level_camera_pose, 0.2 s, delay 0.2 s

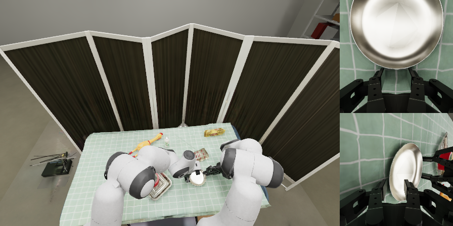R 267 1131 479, -75 66 -7, -65 -76 -6, 32. L 113 1143 457, 1 100 0, 10 0 -100, 40. Camera 1161, 0 71 70, 100 0 0
R567783370425566493435424494032 L528786364501600500510500400040

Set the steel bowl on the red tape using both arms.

R563782367425566492434425494000 L528787364501600500510500400040
